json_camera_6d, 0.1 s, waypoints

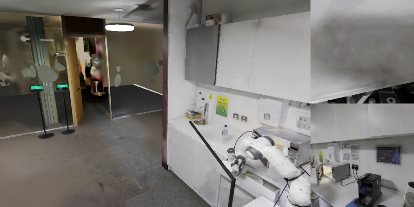R 828 680 1929, 36 71 60, -47 -42 78, 9. Camera 1060, 0 -96 -27
{"arm": {"position": [0.828, 0.680, 1.929], "rotation": [-0.807, 0.561, -0.184, -0.469, -0.420, 0.777], "gripper": 0.009}}

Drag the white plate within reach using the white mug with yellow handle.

{"arm": {"position": [0.824, 0.681, 1.932], "rotation": [-0.803, 0.567, -0.187, -0.479, -0.425, 0.768], "gripper": 0.000}}
